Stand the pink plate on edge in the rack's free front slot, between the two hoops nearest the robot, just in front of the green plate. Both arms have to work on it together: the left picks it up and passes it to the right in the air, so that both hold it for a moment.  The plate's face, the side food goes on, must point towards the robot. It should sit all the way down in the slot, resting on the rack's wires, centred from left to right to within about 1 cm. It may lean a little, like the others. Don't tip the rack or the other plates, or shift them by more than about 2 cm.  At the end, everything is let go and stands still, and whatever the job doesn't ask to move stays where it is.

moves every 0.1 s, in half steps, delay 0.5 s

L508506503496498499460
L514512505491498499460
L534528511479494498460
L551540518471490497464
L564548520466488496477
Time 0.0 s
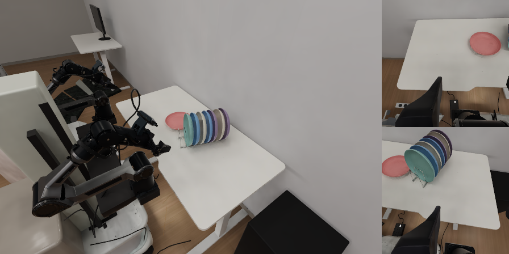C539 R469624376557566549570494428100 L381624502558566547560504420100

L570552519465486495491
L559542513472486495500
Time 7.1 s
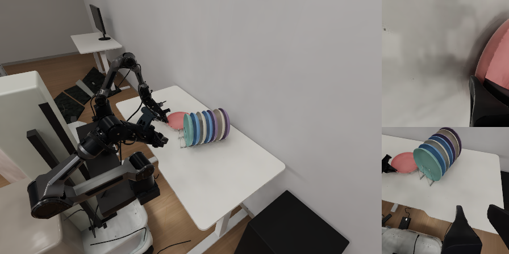C539 R471621384544571555579499438037 L456700504549587504586450508005

R519472571497490501500 L485444519510510482496
R520472577496490499500 L482432519512514479496
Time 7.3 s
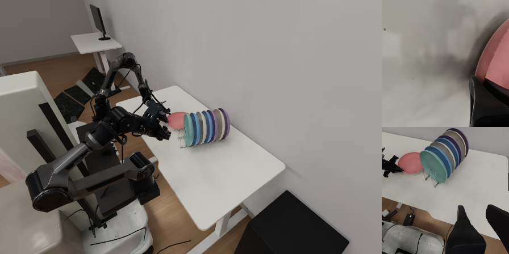C539 R474619389539573557582501443037 L456700504549587504586450508005

R519474571497492498500 L482434516512514479496
R517474575497492498500 L486432510513516477496
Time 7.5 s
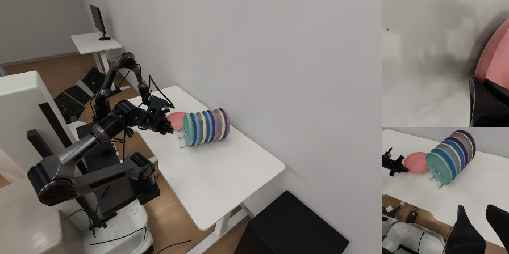C539 R475617395533574559586503449037 L455698504550586504586450507005

R515472581495490497500 L488428504515518474496
R514476572496492495500 L490434500514516476496
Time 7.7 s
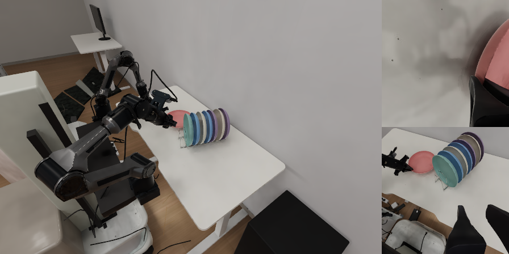C539 R475615401529575559588504452037 L453695506553585505585447505005

R513474574496492495500 L495430494515518474496
R512474578495494494500 L498426489518520471496
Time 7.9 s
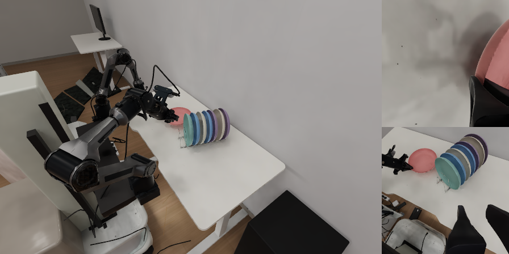C539 R476613407527576559589504455037 L452690507558582505582442500005

R511478573496494495500 L498432489515518474496
R511480573495496494500 L501430484516518472496
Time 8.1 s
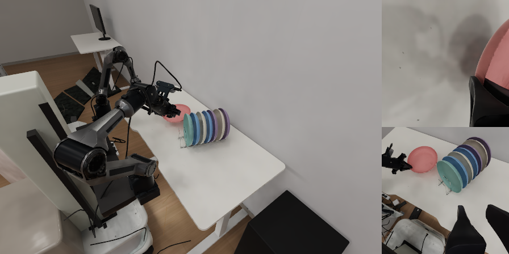C539 R477612412525578558590503457037 L450686508562578505578438495005

R510480577493494493500 L501426481518518471496
R510480570496496492500 L501434481516516472496
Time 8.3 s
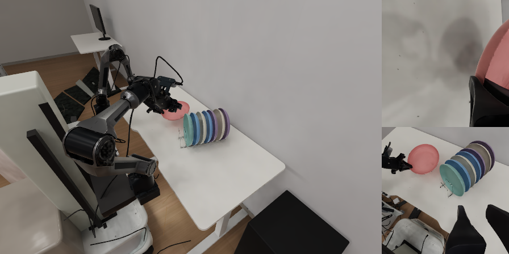C539 R478610418524578557591501460037 L450681508567574505574434489005

R510482570495496494500 L505428475518516471496
R510482574493496493500 L508424467518518471496
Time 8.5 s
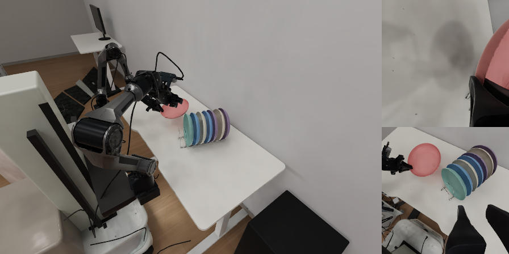C539 R478609425524579556592500462037 L450676507572569505569429483005

R508484566493496493500 L510430468516516472496
R509484569494496491500 L512426462515518471496
